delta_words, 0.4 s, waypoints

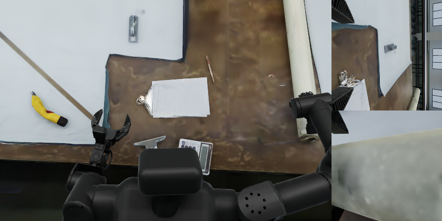R 658 1220 439, 48 79 37, -86 51 1, 108. L -217 1117 362, 18 29 94, 98 1 -19, 108. Camera 1255, -1 95 31, 100 1 0

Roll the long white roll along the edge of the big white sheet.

R right 14 up 1 near 5 cw 1 tipright 1 close 1
